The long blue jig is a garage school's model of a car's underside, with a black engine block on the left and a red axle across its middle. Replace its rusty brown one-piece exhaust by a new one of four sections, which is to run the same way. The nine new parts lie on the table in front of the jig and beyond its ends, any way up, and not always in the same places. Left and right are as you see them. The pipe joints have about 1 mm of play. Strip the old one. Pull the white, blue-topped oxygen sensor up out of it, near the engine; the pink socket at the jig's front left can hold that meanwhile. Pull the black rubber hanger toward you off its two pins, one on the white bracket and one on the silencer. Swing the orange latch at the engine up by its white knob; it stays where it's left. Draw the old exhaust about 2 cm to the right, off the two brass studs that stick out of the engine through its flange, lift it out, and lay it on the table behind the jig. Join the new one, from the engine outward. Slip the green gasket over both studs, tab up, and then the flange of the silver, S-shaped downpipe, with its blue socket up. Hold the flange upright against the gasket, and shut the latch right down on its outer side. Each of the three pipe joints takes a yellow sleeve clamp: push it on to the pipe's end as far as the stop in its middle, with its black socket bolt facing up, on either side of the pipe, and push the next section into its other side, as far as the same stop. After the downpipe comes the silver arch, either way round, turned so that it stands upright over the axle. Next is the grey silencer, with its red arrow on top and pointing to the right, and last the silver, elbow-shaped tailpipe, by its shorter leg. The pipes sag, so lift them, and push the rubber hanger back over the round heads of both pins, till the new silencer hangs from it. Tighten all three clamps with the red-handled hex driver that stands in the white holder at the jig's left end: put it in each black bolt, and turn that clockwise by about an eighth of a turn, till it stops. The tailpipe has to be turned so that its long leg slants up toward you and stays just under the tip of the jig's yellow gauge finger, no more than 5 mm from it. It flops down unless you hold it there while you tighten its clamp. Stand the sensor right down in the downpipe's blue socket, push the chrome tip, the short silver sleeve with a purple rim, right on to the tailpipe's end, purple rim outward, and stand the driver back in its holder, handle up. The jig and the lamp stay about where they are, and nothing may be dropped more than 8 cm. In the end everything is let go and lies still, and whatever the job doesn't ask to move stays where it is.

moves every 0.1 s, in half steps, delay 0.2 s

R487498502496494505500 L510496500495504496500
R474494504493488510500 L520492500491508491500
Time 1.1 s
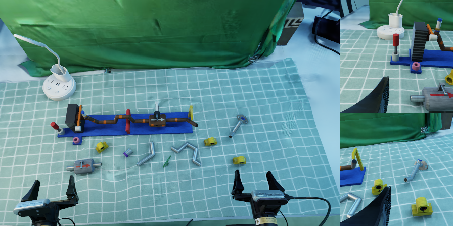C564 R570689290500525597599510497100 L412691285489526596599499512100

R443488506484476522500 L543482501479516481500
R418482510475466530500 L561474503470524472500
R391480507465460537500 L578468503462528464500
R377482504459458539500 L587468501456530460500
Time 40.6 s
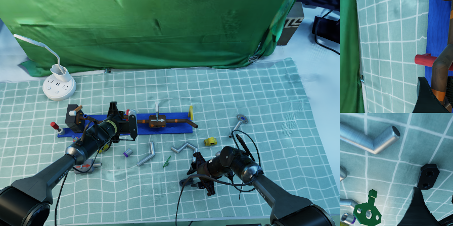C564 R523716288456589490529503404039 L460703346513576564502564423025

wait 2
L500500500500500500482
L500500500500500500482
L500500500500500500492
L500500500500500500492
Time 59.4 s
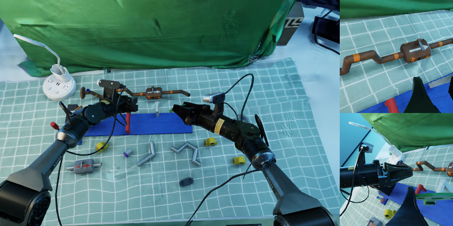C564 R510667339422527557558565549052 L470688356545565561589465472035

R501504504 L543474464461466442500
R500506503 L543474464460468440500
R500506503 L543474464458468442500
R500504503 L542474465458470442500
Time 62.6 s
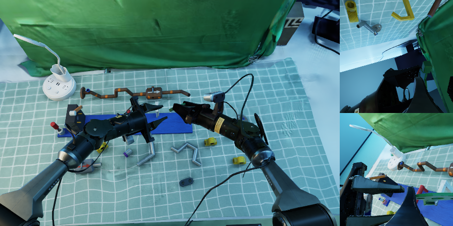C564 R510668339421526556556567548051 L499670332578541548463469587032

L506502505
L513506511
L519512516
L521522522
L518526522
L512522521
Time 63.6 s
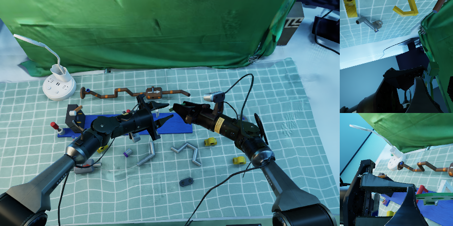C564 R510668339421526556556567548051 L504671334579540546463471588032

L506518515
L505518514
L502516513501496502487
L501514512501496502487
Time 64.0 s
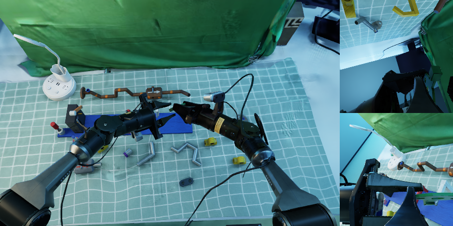C564 R510668339421526556556567548051 L506672335579540546463471588032

L498514511502498503494
L499516508
L499518508
L497518510
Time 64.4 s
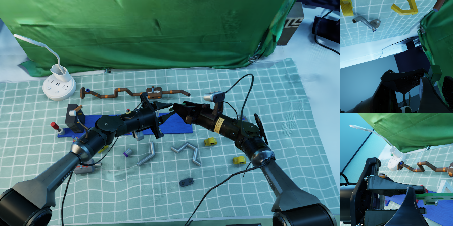C564 R510668339421526556556567548051 L506672336579539547462470588019

L497514507500498503495
L498508504500498503495
L498504501
hold
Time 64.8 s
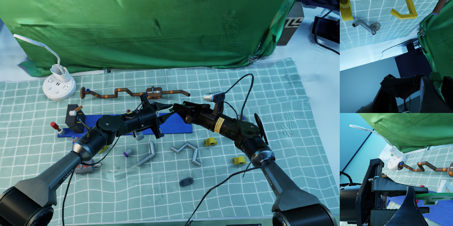C564 R510668339421526556556567548051 L506674337578540548462469587015

hold
hold
L500500500499500498485
L500500500499500498485
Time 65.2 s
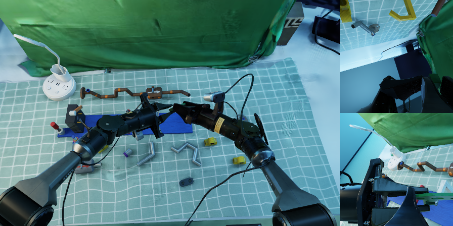C564 R510668339421526556556567548051 L506674337578540548462469587015

L500500500500500500493
L498500501500500500493
L498500501500500500493
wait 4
R500502500500500500515
R500502500500500500515
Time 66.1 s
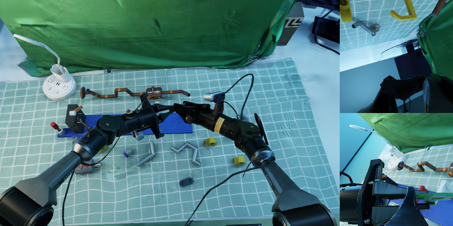C564 R510668339421526556556567548051 L506674337578540548462469587008

R500502500500500500510
hold
hold
hold
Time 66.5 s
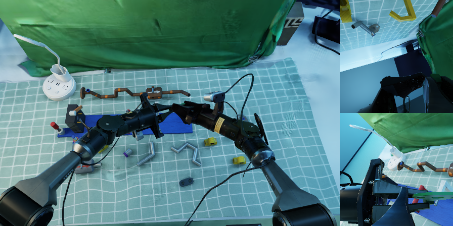C564 R510668339422526557557567548064 L506674337578540548462469587009

R508498494
R515496487
R523494481
R524490475
R521488475
R518488477
R515490480
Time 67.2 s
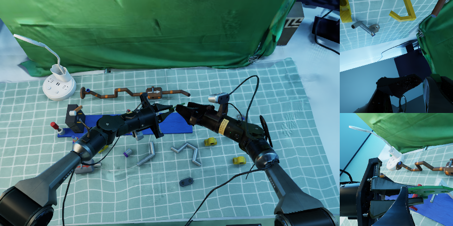C564 R514668338422526557557567547064 L506674337578540548462469587009

R513492481
R513492481
R513492481
R510492483
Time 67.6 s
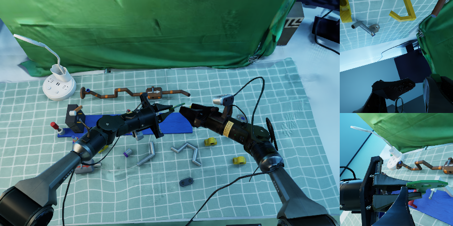C564 R516667336422525557557567548064 L506674337578540548462469587009

R507494485
R502494489
R500496490
R500496490
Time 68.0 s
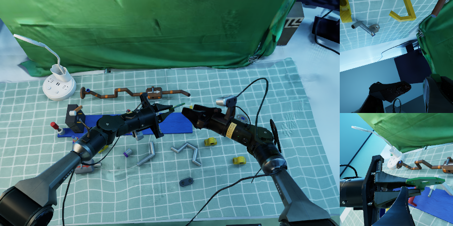C564 R518666335422525557556567548064 L506674337578540548462469587009

R500496490
R500496493
R499498496
hold
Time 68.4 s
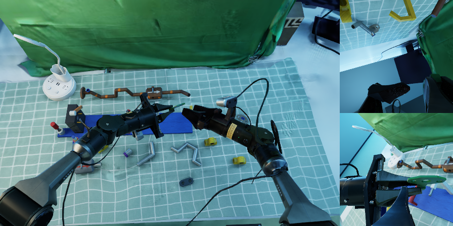C564 R518666334421525557556567548064 L506674337578540548462469587009

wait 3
L491502501506500505492
L481504501512498513492
L459512505525498529492
L439516504536498540492
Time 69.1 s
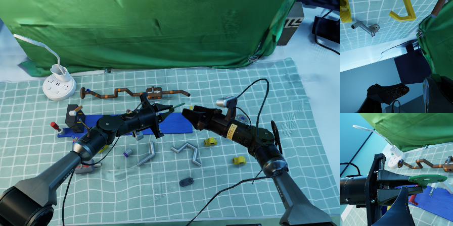C564 R518665334421525556556567548064 L505675337577541548463467587009

L426516506546500551492
L420516506550500555492
R487504502506496495500 L417516508550502560492
R474510504514492492500 L417516508550502560492
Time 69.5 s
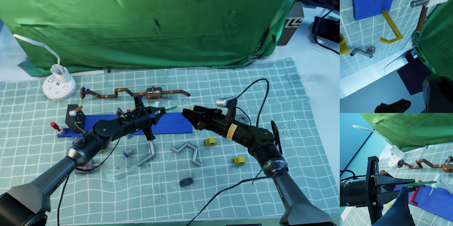C564 R518665334421525556556567548064 L495678338567548557475442577009

R442518512532486482500 L415514509550504563492
R419528521544482478500 L416514506548504564492
R402536528553480472500 L416514506547506565492
R396534533561478468500 L416514506545506566492
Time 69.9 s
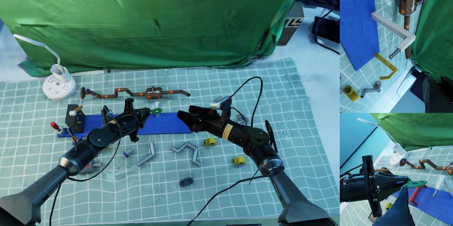C564 R510668333418523553556556561064 L482682339551551569500420560009

R391532534563478467500 L416512506541508567492
R391534534565476468500 L414512507541508567492
R390536532564476469510 L414512507539508571492
R389536531564476469510 L416510506539508571492
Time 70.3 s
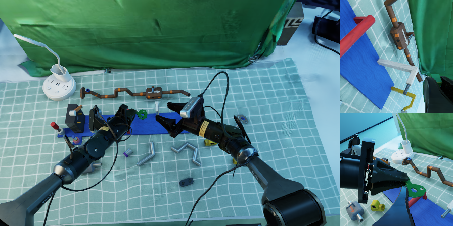C564 R492673336414521547551522583064 L468685340536551578533415541009

R388536529563476467512 L416510506535508573492
R387536527564476466507 L416510506534508572492
R387538527563476467510 L414510507531508574492
R388540526563476467507 L414510507530510572492
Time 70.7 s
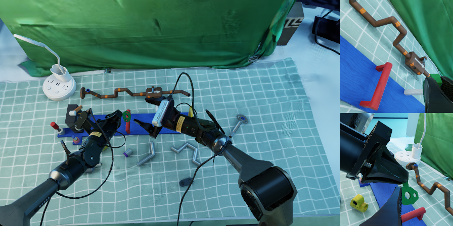C564 R474679340411520540537483591080 L455689341521548585566429524009

R391540524560476467510 L414510507526510575492
R395540521558478468507 L415512505525510576492
R408536519551480471508 L419514504521508571492
R418534517546482475505 L422518504517508569492
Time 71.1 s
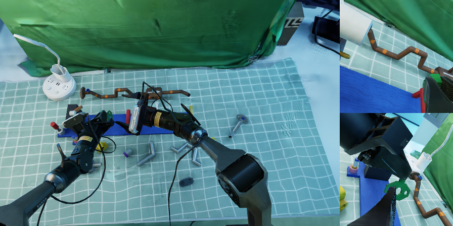C564 R456684344409523534518448584092 L440691342508541591590458511009

R438528513535486480505 L436516504514506557492
R451524511527490483500 L446512504511506549492
R467520509519494489500 L457508502507504534492
R477514509513498491500 L463506500505504524492
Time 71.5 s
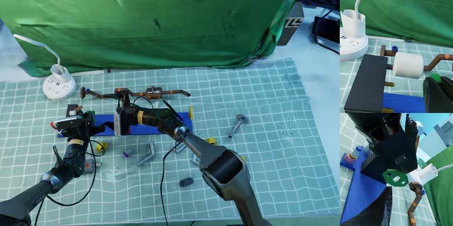C564 R444688345408526529502430571098 L428693343498536593599489506009

R486512508506500495500 L473504497504502512492
R492508506 L480502497502502506492
R495508506 L490502497
R495508506 L495502496
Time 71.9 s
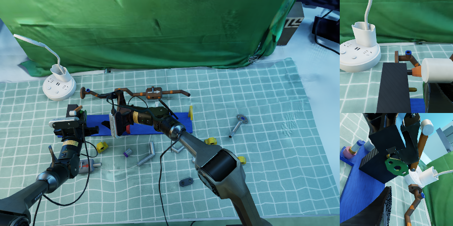C564 R442689346408527529499427568098 L423693344497534594600500504009

R495508506 L498504497
R494506505 L499504496
R496506505 L499502496
R497504502 L499502496
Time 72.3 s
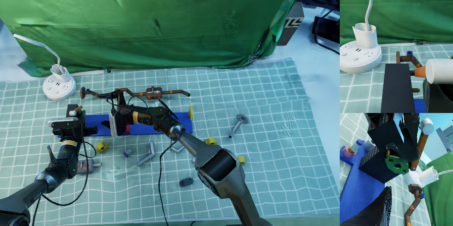C564 R442690346408527529499426568098 L423693344497533594600500503009

R498502501
hold
hold
hold
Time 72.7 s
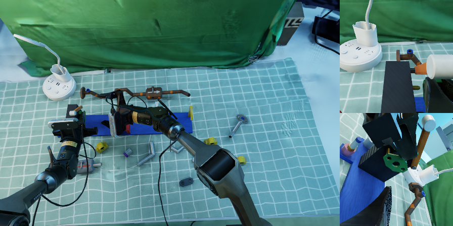C564 R442690347409528530499426568098 L423694343497534594600500503009

L499498498
L497498500
L496498498
L495498496503500500492
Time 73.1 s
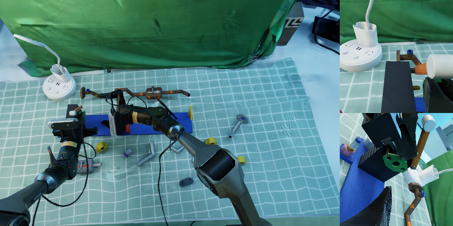C564 R442690347409528530500426568098 L423694343497534594600500503009

L498498497
L499496498
L498496501
L497496500
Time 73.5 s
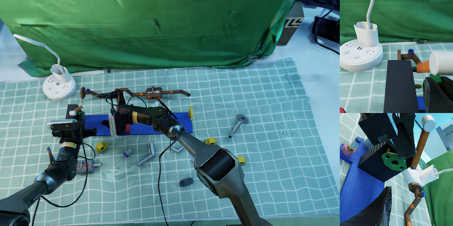C564 R442690347409528530500426568098 L422694343497533594600500503009

L496498501
L494498499
L494498499
L493498500
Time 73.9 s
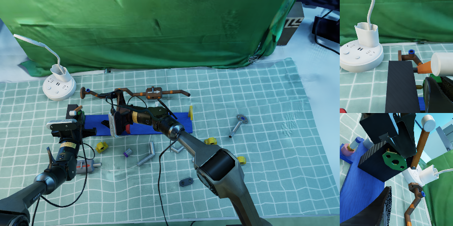C564 R442690347409528530500426568098 L422694343497533594600500503009

L494496499
L496496501
L497498500
hold
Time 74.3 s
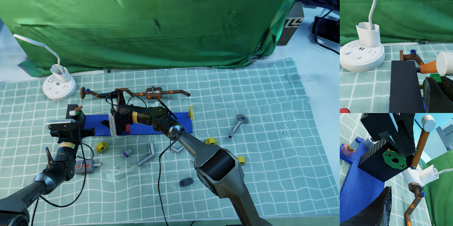C564 R442690347409528530500426568098 L421694343497533594600500503009

hold
L497496500
L494496499
L493498500
L490498500
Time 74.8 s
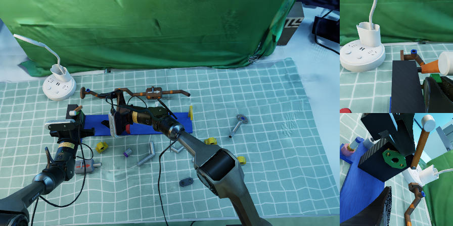C564 R442690347409528530500426568098 L420694343497533594600500503009

L487498499
L490498500
L492498499
L496498498
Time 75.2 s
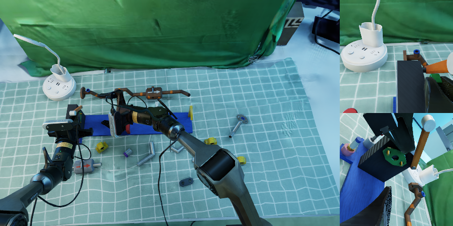C564 R442690347409528530499426568098 L418694343497533594600500503009

hold
hold
hold
R513490498496506501500 L500498500
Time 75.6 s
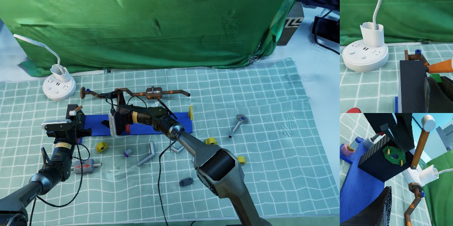C564 R442690347409528530499426568098 L418694342497533594600500503009

R528480497490514500500
R562464497478530501500 L501500502500500500508
R589446497468542503500
R611440497460552506500 L500500500500500500514
R621444494457558509500 L500498500500500500509
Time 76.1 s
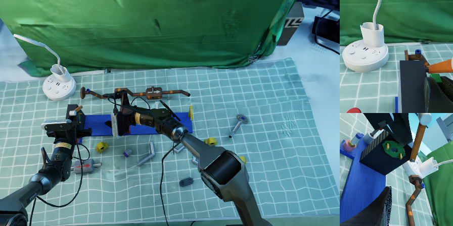C564 R449688346413533538506432573098 L418694342497533594600500503009

R630456495457562512500 L501496492
R634468498457564512500 L502496482
R635478499459566515500 L502494464
R636484498460568516500 L502492452
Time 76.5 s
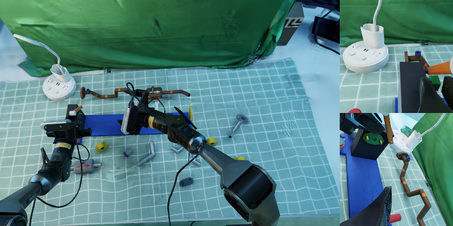C564 R468679344427540555533449580098 L418693342497532595600500503018

R636496498464568516500 L502494454
R635502496464568518500 L502498462
R635512496468570521500 L502504476
R636518494468570521500 L503506488
